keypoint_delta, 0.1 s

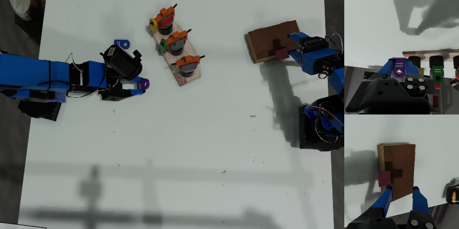R 280 621 261, -15 82 55, -22 -57 79, 32. L -79 653 178, 74 68 5, -15 9 98, 22. Camera 722, 0 99 16, 100 0 0

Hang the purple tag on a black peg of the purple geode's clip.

R500500500501503496499498504 L510506512520475491514480535
